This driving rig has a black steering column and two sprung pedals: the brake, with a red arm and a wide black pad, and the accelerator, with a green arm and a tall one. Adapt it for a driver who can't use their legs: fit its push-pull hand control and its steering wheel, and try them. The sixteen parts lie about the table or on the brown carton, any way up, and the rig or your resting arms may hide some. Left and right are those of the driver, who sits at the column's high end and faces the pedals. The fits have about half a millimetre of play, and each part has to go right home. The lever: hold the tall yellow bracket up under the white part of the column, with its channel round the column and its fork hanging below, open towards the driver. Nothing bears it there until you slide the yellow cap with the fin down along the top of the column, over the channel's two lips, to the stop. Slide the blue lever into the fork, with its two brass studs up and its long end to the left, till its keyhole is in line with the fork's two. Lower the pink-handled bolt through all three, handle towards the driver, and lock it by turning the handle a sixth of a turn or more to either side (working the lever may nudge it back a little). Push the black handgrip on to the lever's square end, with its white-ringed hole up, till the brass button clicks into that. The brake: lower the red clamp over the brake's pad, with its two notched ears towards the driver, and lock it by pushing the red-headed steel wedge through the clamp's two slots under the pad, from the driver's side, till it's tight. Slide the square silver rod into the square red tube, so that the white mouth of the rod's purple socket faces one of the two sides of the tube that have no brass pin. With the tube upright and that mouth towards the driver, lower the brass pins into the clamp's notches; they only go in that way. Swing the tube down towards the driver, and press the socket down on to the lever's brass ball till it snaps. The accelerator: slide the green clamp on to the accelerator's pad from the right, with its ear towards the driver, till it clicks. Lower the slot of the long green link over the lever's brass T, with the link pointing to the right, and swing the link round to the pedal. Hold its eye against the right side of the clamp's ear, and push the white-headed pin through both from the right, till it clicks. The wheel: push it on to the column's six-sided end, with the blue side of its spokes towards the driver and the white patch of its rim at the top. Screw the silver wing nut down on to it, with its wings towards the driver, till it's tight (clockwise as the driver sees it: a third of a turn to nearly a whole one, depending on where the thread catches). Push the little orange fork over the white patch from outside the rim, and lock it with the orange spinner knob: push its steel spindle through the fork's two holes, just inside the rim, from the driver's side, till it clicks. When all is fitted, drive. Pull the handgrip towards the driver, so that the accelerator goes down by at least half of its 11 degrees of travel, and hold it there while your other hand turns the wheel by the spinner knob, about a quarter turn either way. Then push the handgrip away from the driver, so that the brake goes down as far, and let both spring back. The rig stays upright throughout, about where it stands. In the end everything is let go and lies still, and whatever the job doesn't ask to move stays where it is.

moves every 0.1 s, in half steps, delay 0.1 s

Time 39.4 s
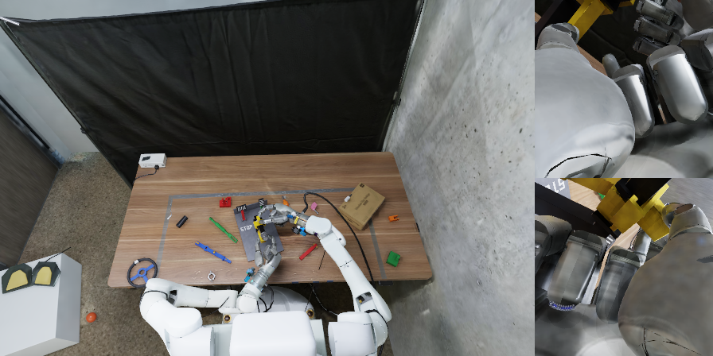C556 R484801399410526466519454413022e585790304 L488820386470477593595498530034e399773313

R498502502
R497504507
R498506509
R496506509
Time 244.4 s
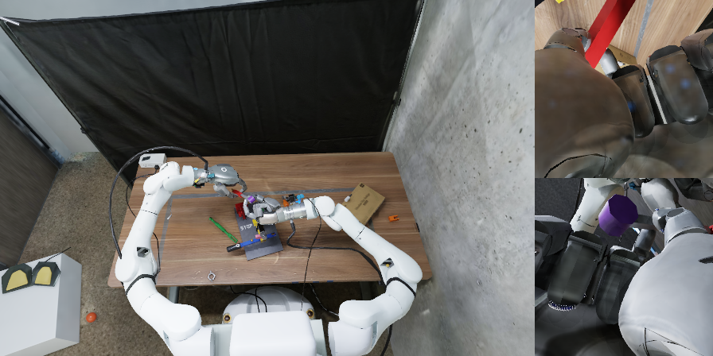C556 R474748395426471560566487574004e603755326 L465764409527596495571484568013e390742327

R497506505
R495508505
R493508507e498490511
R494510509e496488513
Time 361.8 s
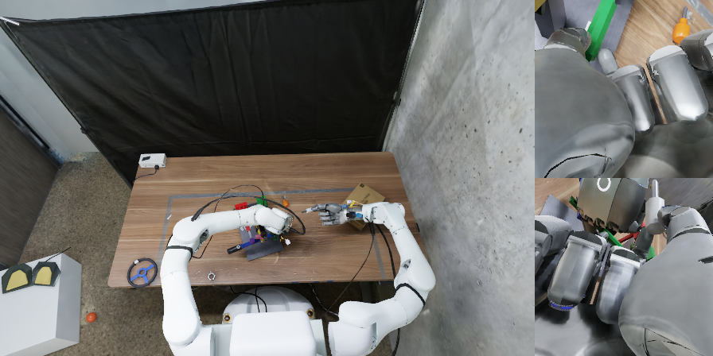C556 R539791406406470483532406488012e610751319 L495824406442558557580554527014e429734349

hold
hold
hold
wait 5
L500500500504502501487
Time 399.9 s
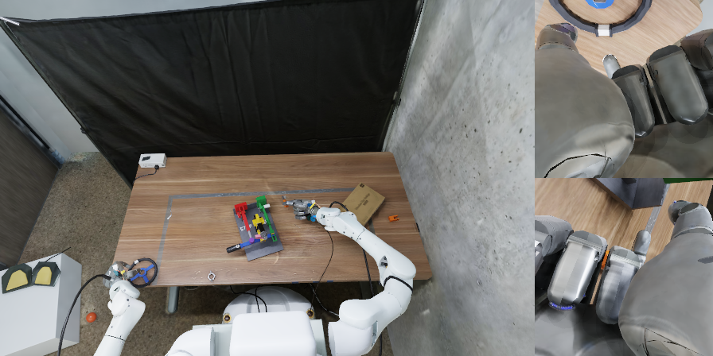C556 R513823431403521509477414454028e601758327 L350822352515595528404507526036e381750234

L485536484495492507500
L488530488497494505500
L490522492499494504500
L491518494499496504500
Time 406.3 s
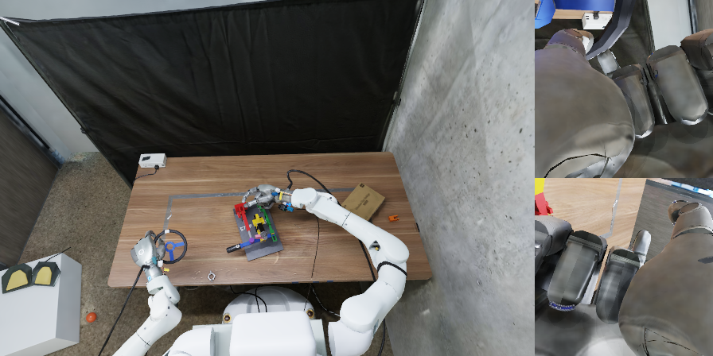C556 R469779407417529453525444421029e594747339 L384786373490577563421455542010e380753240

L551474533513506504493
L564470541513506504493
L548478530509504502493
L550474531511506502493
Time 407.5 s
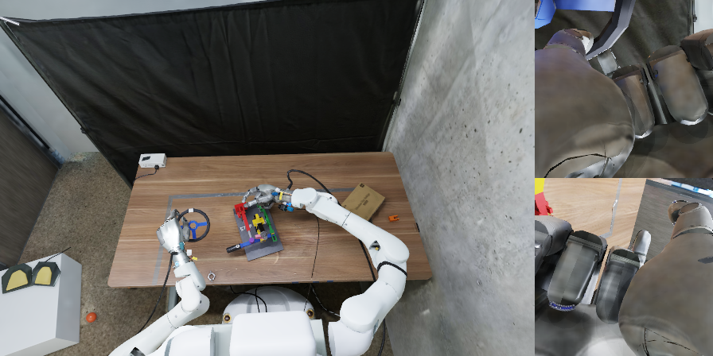C556 R469779407417529453525444421029e594747339 L409771390490560579428440536010e386775263

L579486544510506498493
L574482547510506500493
L549484534508504501493
L547486532510502500493e552538527
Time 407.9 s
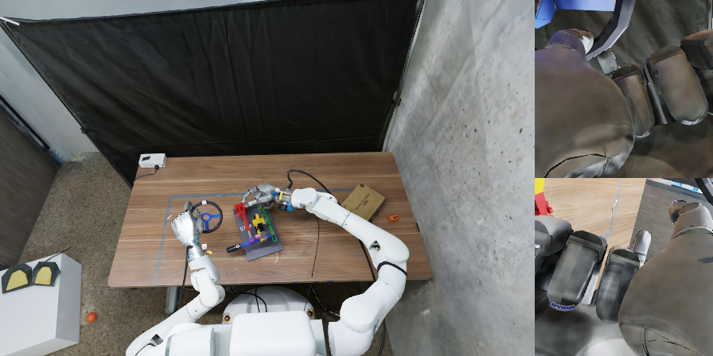C556 R469779407417529453525444421029e594747339 L421768397492555583429438534010e396786273

L554480537513502502493e566544527
L562486541511504502493
L546488530506502501493
L539484525506502501493e553526511
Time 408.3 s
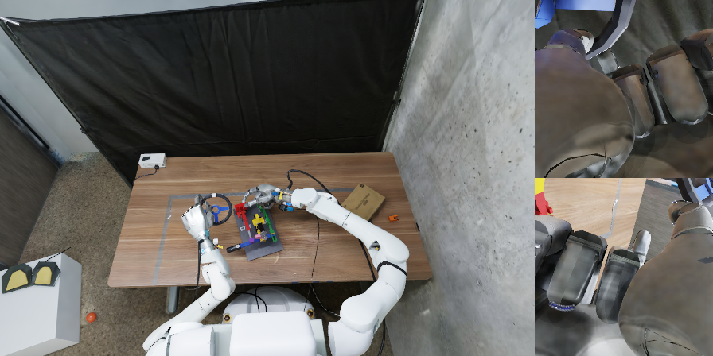C556 R469779407417529453525444421029e594747339 L431765404492549587431435531010e406793278

L535486524506502501493e561530499
L528496521506502501493
L519498517
L519494515e544516496
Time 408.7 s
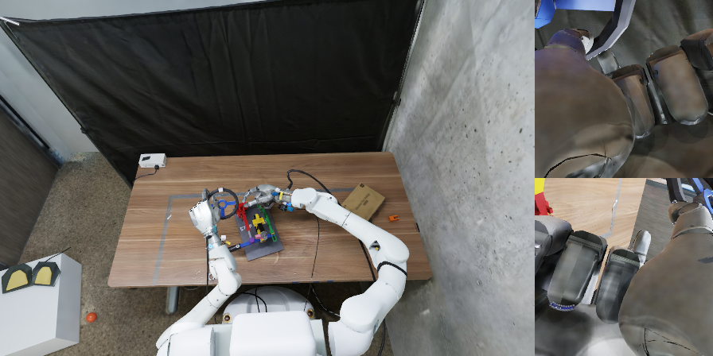C556 R469779407417529453525444421029e594747339 L437762408493544589432433528010e415797280

L519492513504500501493e549518491
L512500510
L510504508
L514496510502502500493
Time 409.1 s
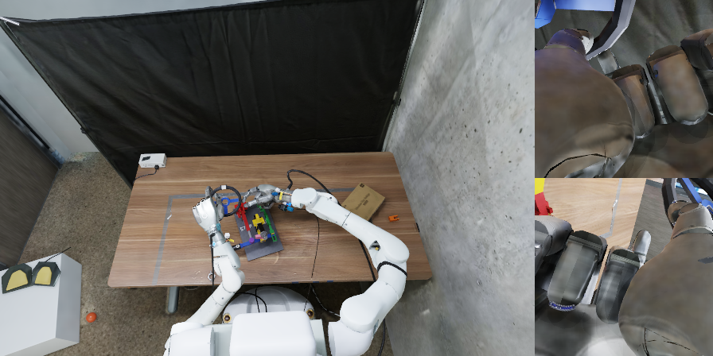C556 R469779407417529453525444421029e594747339 L440761410493543590432432527010e422799279

L516494509e531508494
L511496506e532510488
L500504502
L498506502
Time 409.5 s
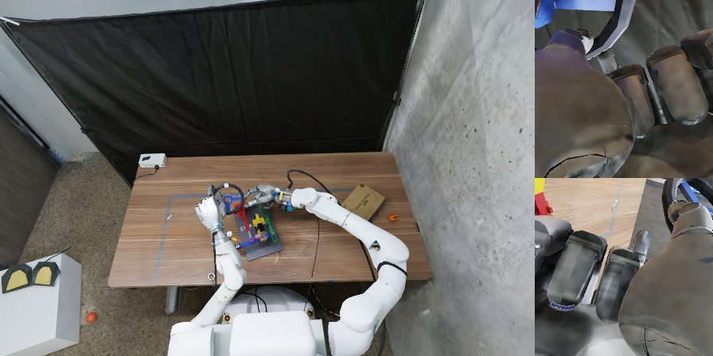C556 R469779407417529453525444421029e594747339 L442760411494542591432432527010e426800279

hold
hold
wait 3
R486504490500500498500
R475508484
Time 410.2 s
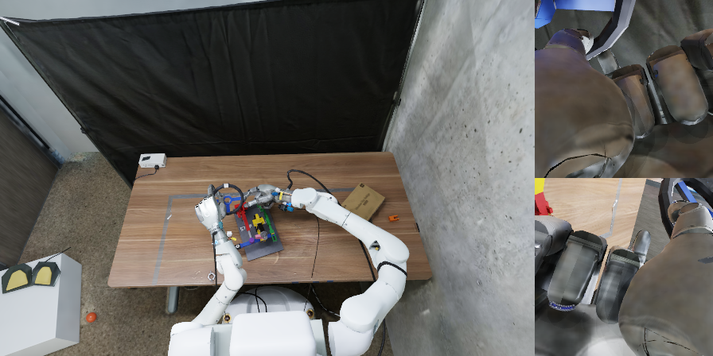C556 R469779407417530453525444421029e594747339 L442760411494542591432432527010e426800279

R467508478
R472508479
R479510484
R481508485
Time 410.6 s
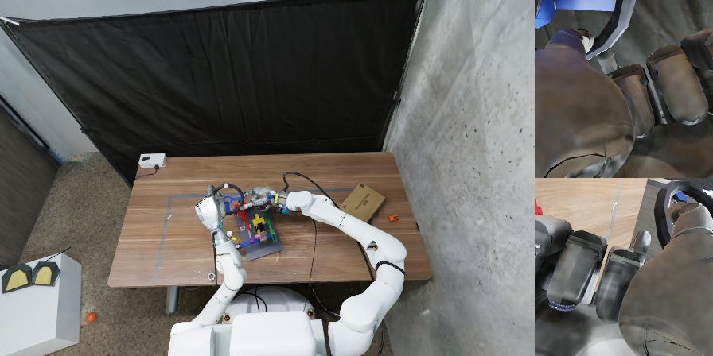C556 R465780404417531453524445420029e592748339 L442760411494542591432432527010e426800279

R483506487
R483506487
R484508489
R484508489
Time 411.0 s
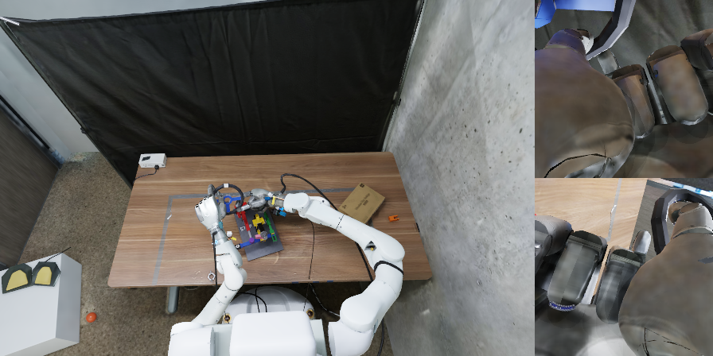C556 R462781403417530453524445420029e591749340 L442760411494542591432432527010e426800279

R490506490
R495502493
R497502496
hold
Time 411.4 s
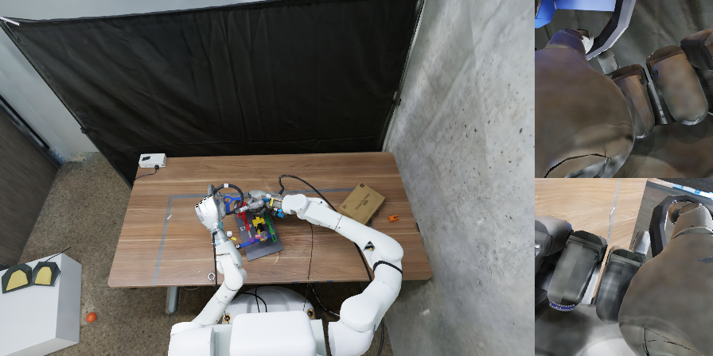C556 R460782402417530453525444421029e591750340 L442760411494542591432432527010e426800279

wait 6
R500500500498500498470
R500500500498500498470
R500498502500500500494
R500498500502500500494
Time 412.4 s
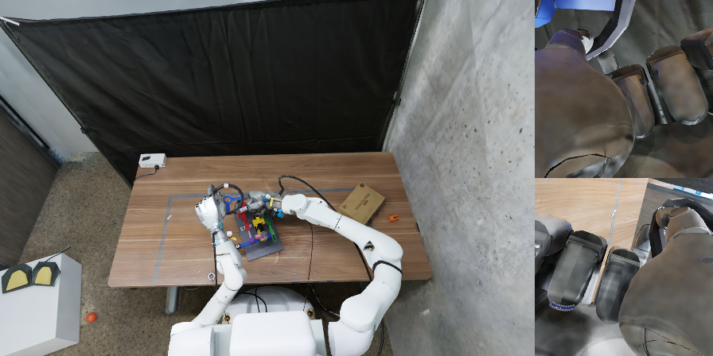C556 R460782401417530452524443422009e590750340 L442760412494542591432432527010e426800279

R500498500500500500494
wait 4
L500498500502500500522
L500498498502500502522
L500498500500500502515
hold
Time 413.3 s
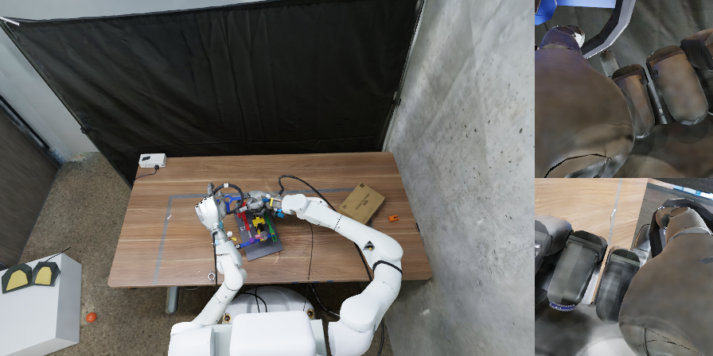C556 R460782401417530452524443421009e590750340 L442760411494541591432431526025e426800279

L498496490
L499492482
L501488471e512504475
L503490471e513504473
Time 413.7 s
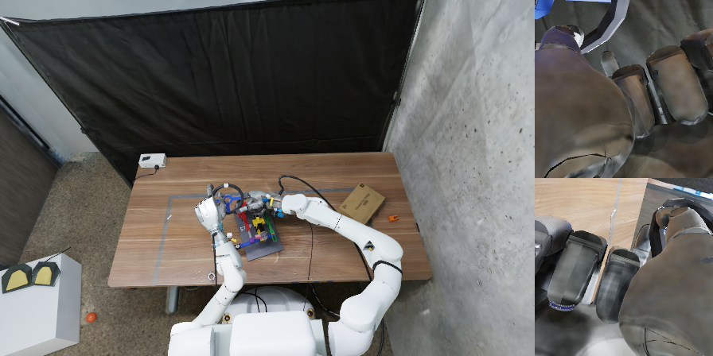C556 R460782401417530452524443422009e590750340 L442758409493541591433431526026e426800278

L500494478
L497494482
L499492482
L499494482
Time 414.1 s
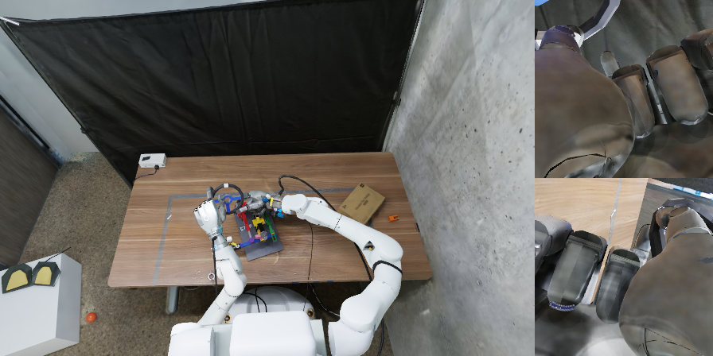C556 R460782401417530452524443422009e590750340 L443757405494541591433431527026e427801274

L501496484
L499496486e511502484
L501496486e513502483
L498498488
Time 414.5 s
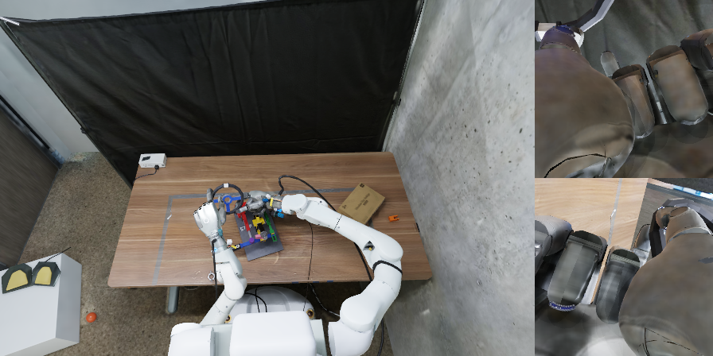C556 R460782401417530452524443422009e590750340 L443755402494541591433431527026e428801272

L497498494
hold
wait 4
R511494528 L500498500
R522486555 L504498499
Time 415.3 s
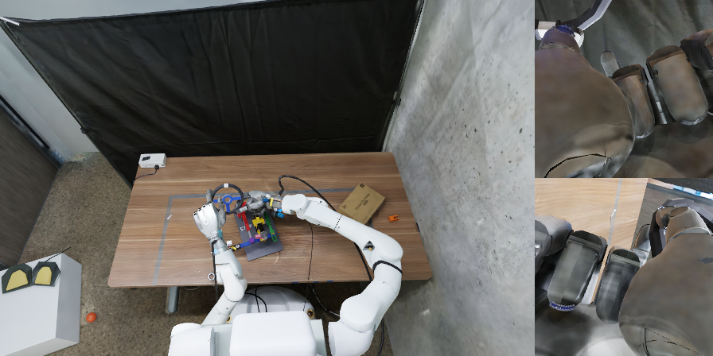C556 R460782402417530452525443422009e590749341 L443755401494541591433431527026e429801270

R528482576 L506498501
R518486552 L508500501
R530488541 L504502501
R544488539504500499494 L504504501
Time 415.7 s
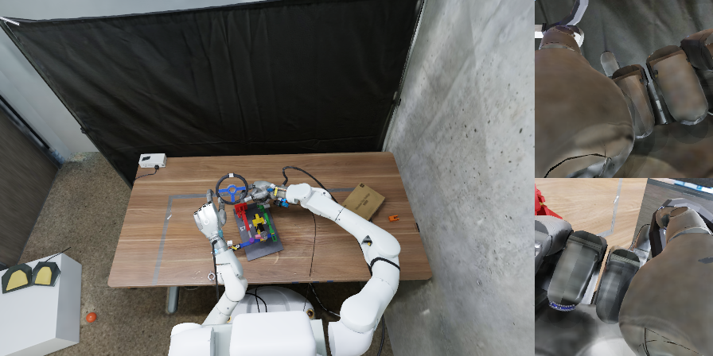C556 R465780412417530452525443422009e588747343 L444754401493541591433431526026e429801271

R549490544 L502504502
R550500505504500497494 L502504502
R548508465
R551516446501496496494
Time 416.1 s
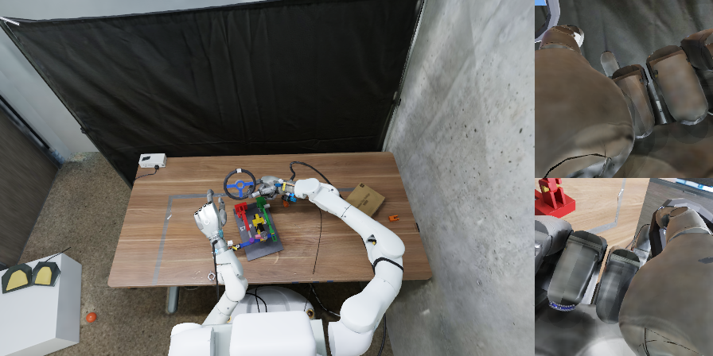C556 R474778415418531453525444421009e591745341 L444755401493541591433431526026e429801271

R532514462
R532510462502498498494
R540512452504498497494
R551516446
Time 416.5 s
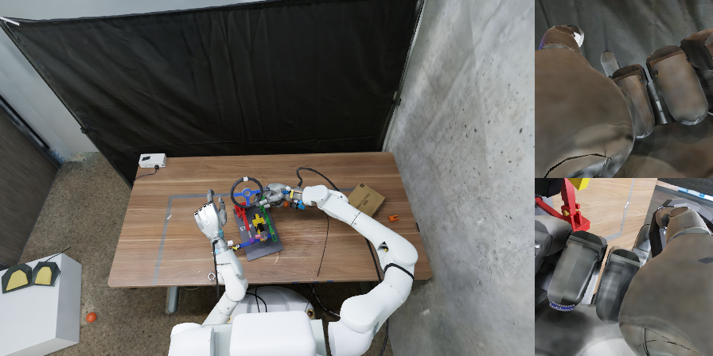C556 R482780407419533451525444421009e600744335 L444755401494541591433431526026e429801271

R532512464
R532512462502498498494
R540510452504496497494
R551516444
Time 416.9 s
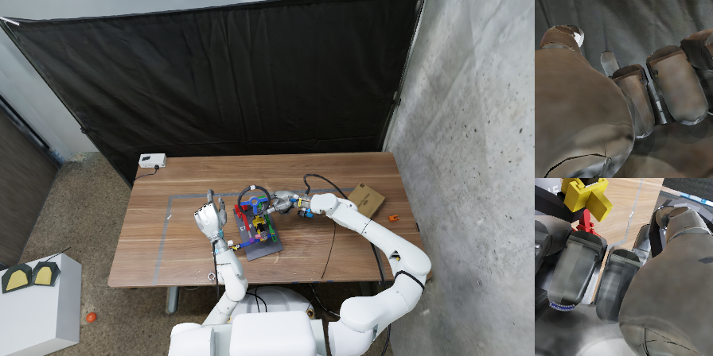C556 R490782398420535451525445420009e607743327 L444755401494541591433431526026e429801271

R532512462
R532512462502498498494
R540512452504498497494
R553518444503498495494
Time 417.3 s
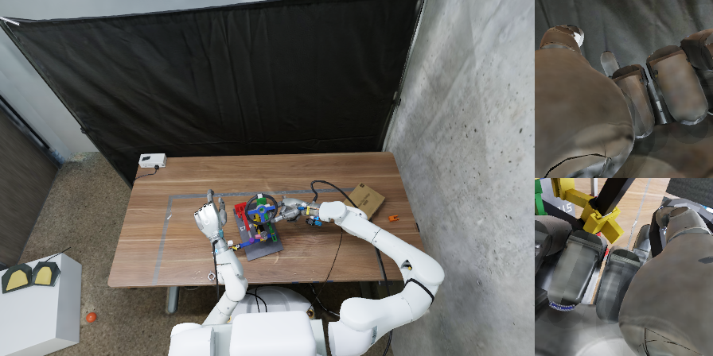C556 R497784390421537451525446420009e614740318 L444755401494541591433431526026e429801271

R534514461
R531512460
R540512450502496498494
R550520442
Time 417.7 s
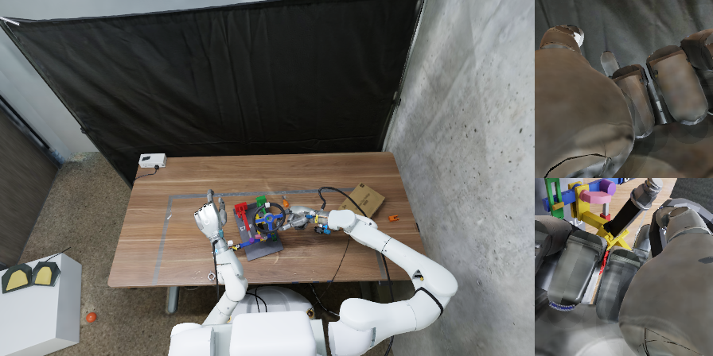C556 R505786382423539450526447419009e619737309 L444755401494541591433431526026e429801271

R532514462
R531514460502498498494
R540514450
R557520435503498495494e508528401
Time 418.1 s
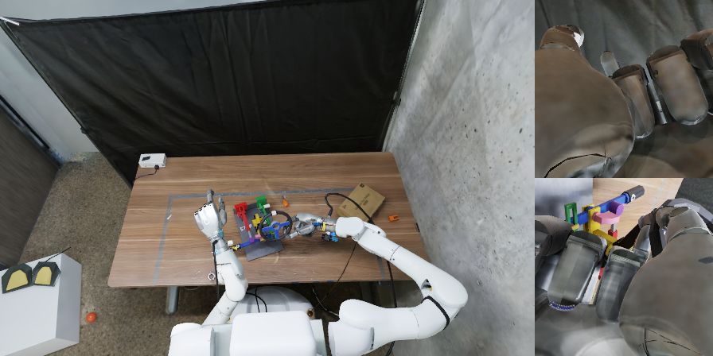C556 R511787375424540449526448419009e621735302 L444755401494541591433431526026e429801271

R556520439e507530405
R531536435503498495494e505540418
R507550436e500560431
R492552445e495570442
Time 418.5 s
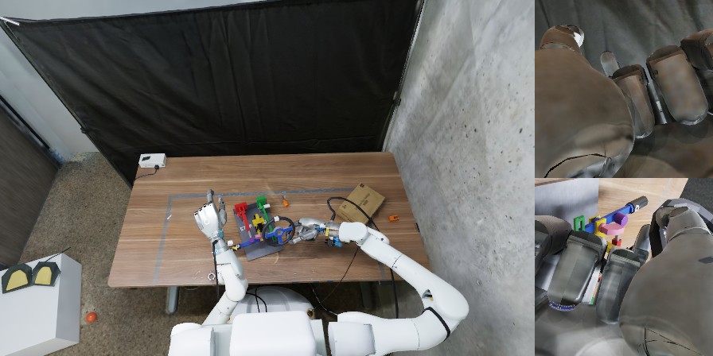C556 R513791370425542449527449418009e621740295 L444755401494541591433431526026e429801271

R477548464e489582463
R469530485
R467514500
R472510503e483552505
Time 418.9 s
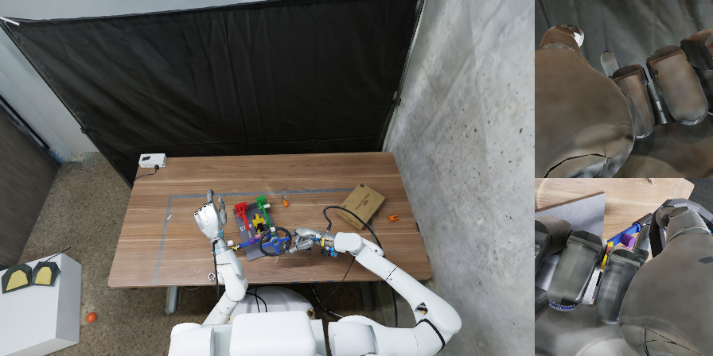C556 R510799364425543449526448418009e620753289 L444755401494541591433431526026e429801271

R476510502e482550501
R478504502
R484504503
R486506501
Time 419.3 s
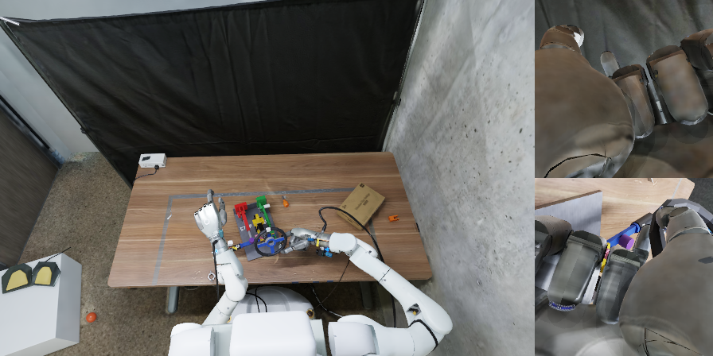C556 R506801365425543449526449418009e617760290 L444755401494541591433431526026e429801271

R486508501
R484508503e489524504
R488504502e490520502
R494500499
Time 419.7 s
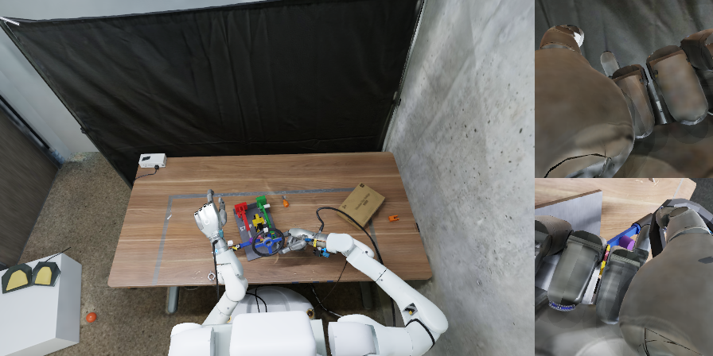C556 R503802365425543449526449418009e615763291 L444755401494541591433431526026e429801271

hold
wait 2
R497504507
R494506511500498500494
R494508513
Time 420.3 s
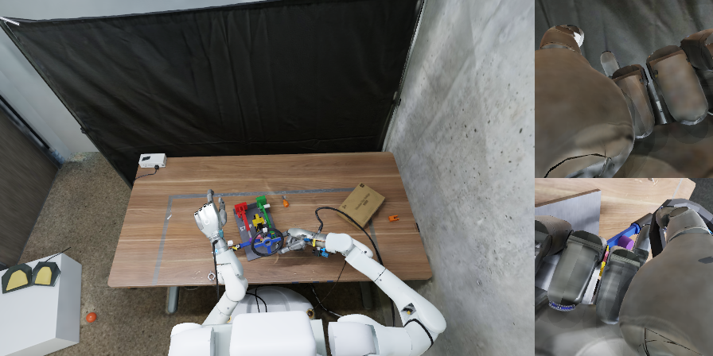C556 R502803366425543449527449418009e615764291 L444755401494541591433431526026e429801271

R497508515
R496508513
R496508513
R496506509
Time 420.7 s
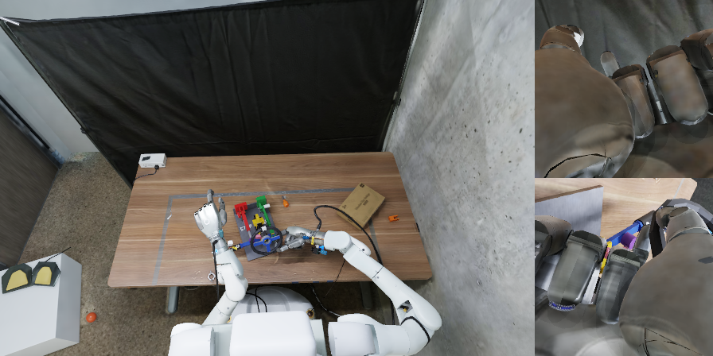C556 R502804368426543448527449419009e613766293 L444755401494541591433431526026e429801271

R499504506
hold
hold
hold
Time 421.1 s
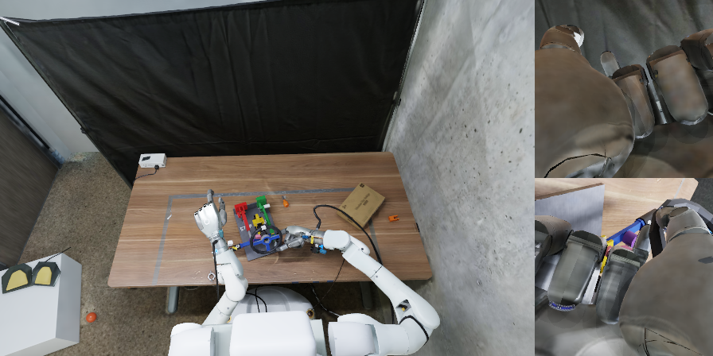C556 R501805369426543449527449419009e612767294 L444755401494541591433431526026e429801271

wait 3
R498502502
R499502504
R497502505
R497504507
R499504506
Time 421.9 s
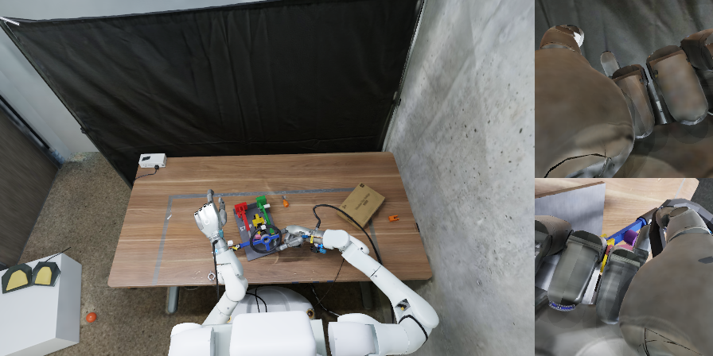C556 R501805370426543449527449419009e612768295 L444755401494541591433431526026e429801271

R499504506
R498504509
R496506511
R496506513
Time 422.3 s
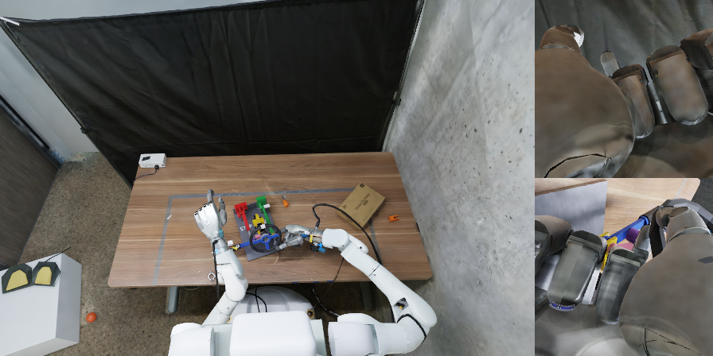C556 R501806372426543448527449419009e611769296 L444755401494541591433431526026e429801271

R494506513
R494506511
R496506511
R496508511
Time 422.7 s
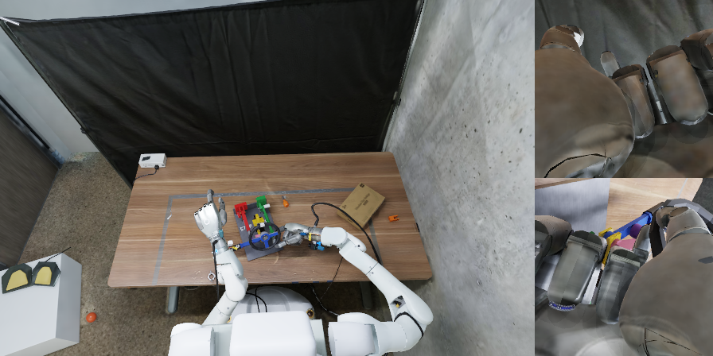C556 R500808374426543448527449419009e609770298 L444755401494541591433431526026e429801271

R494508513
R496504509
R499502506
R499502504
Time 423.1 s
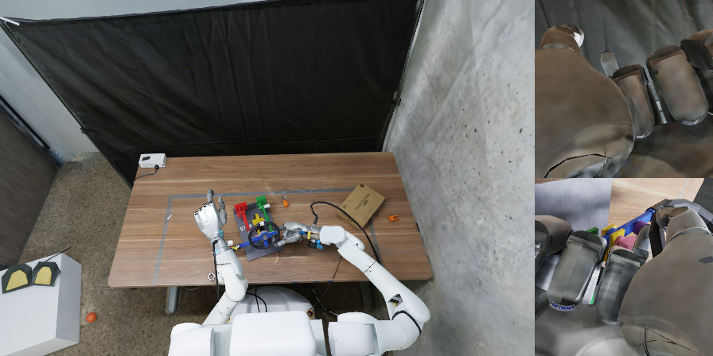C556 R499809376426542448527448419009e608772299 L444755401494541591433431526026e429801271

hold
R500500500
hold
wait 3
R500500500500500500528
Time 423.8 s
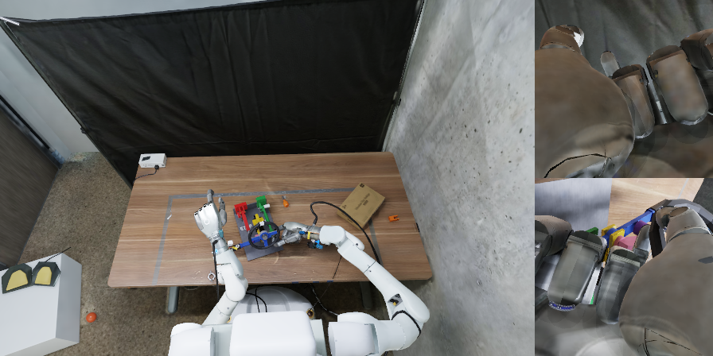C556 R499809376426542448527449419009e608772299 L444755401494541591433431527026e429801271

R500500500500500500528
R500500500500500500519
hold
R511498506
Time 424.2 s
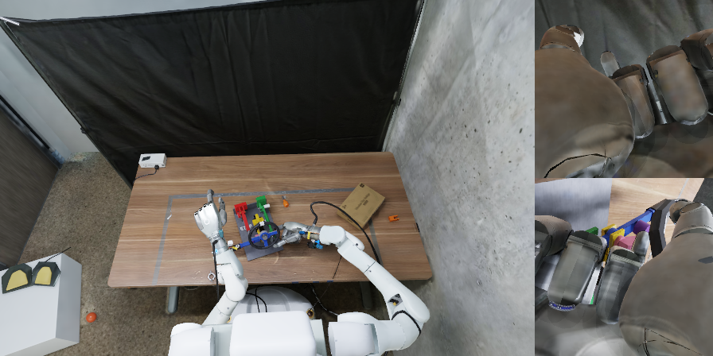C556 R499809376426543448527449419031e608772299 L444755401494541591433431527026e429801271

R522498508
R522500508
R520500507
R517500505
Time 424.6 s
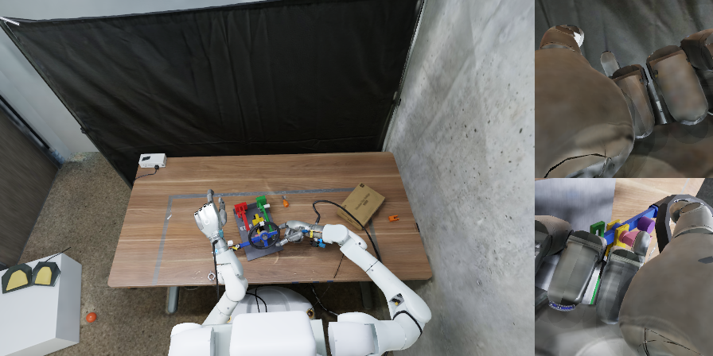C556 R502808377426543449527449418031e609771299 L444755401494541591433431527026e429801271

R518502507
R515502505
R515502505
R515500505
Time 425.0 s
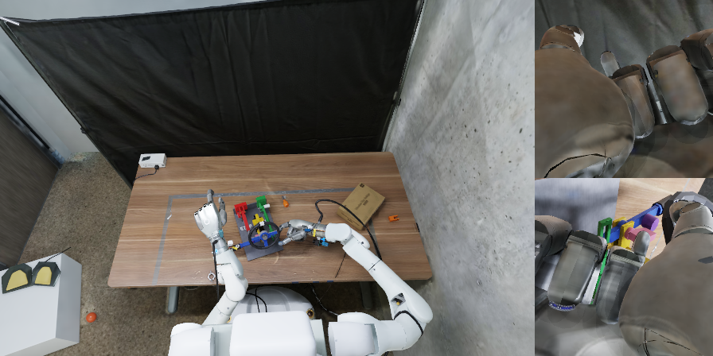C556 R505808378426543449527449418031e609770299 L444755401494541591433431527026e429801271

R515500503
R508500501
R504502499
hold
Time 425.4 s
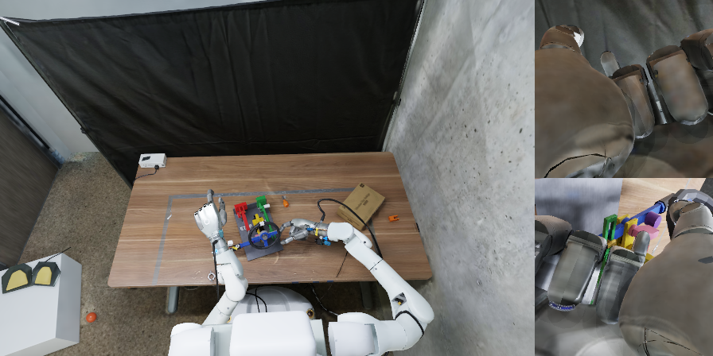C556 R507808379426543449527449418031e610769299 L444755401494541591433431527026e429801271

hold
R523490516 L496516489491508504540
R545478532 L489534476481514506540
R551474544 L482534471479512508524
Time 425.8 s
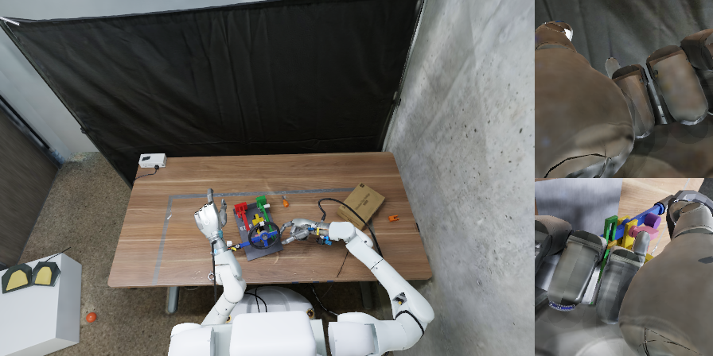C556 R509807380426542448528448419031e610768299 L444757400497545589435432532054e426801269

R550468542 L482532469479512508507
R554466539 L484536468477514508500
R552466539 L484532468479514508500
R531480525 L481538465477516506500
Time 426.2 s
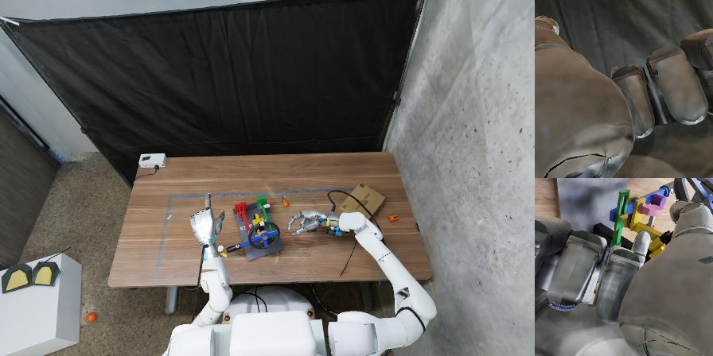C556 R519801387426542448527448419031e611765302 L442765395502559581442435549068e414796261

R510492510 L478548457472518505500
L480530469483512505500
L480530469482512503500
L481544463474516501500
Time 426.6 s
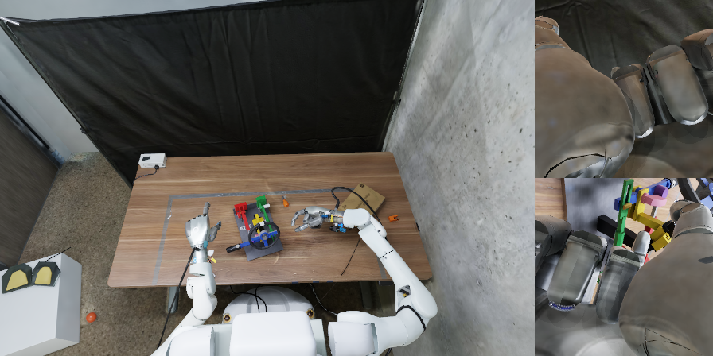C556 R522800389426543449527449419031e611764303 L439773389510571570449443565068e402788252

L478532467480510502500
L476530468482510501500
L481546461477516496500
L475538466482512499500
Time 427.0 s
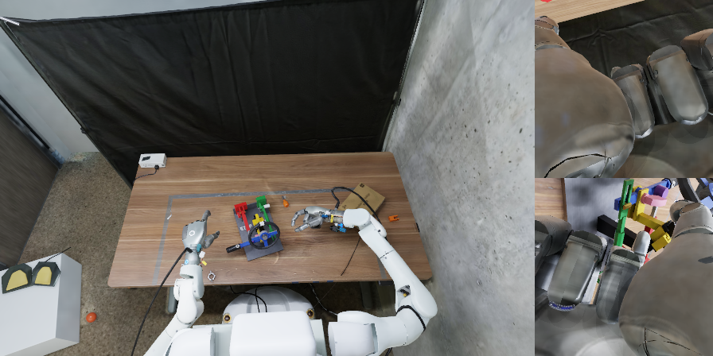C556 R522800389426543448527449419031e611764303 L437782382519581556456456578068e395780245

L468538467482510499500
L472552460479512494500
L469548463480510493500
L469552463480508493500
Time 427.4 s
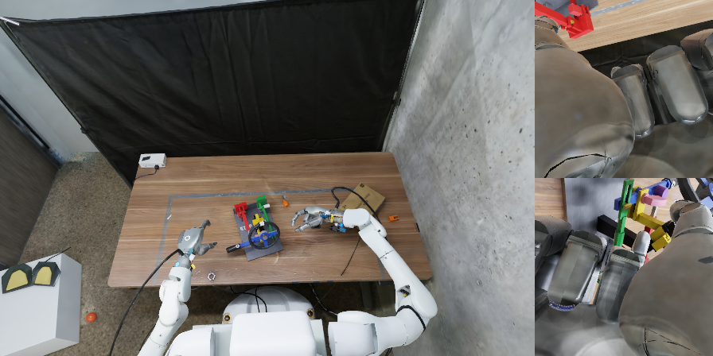C556 R522800389426543448527449419031e611764303 L435791375527587542463469588068e394773235

L470556461480510489500
L470560457479510488500
L466560457483508487500
L468562457485508486500
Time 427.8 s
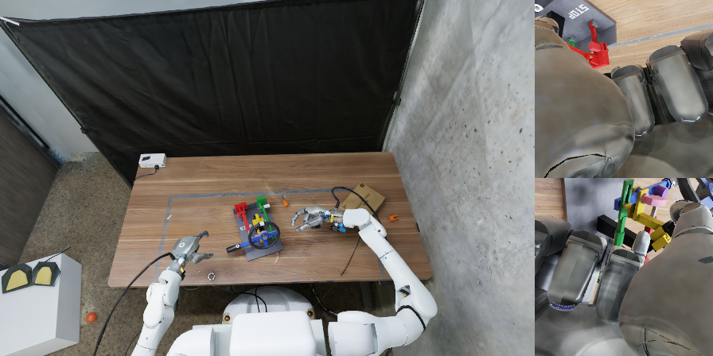C556 R522800389426543448527449419031e611764303 L431801367538588528469484594068e395770229

L467564455485508486500
L476544470490504492500
L478544469494502489500
L481550461495504485500
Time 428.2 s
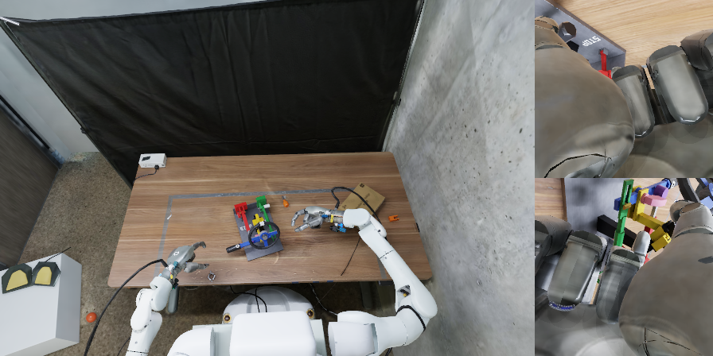C556 R522800389426543448527449419031e611764303 L427811360547586519473493596068e396767225

L471566452491504483500
L478546467494502489500
L480544469498502488500
L485550462499502486500
